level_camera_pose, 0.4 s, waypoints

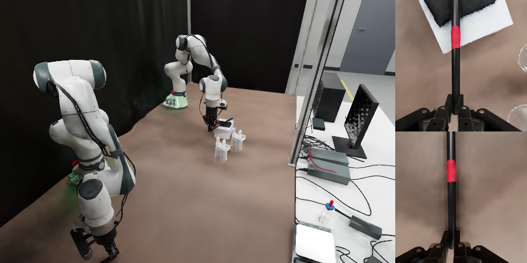R -326 836 482, 0 100 0, -66 0 75, 11. L 86 747 1274, -3 100 -3, 75 0 -66, 11. Camera 854, 0 52 86, 100 0 0
R419709370500600500434500575011 L522687569497600497575500434011

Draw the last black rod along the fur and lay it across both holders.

R419709370500600500434500575000 L516689561491599495576503435000
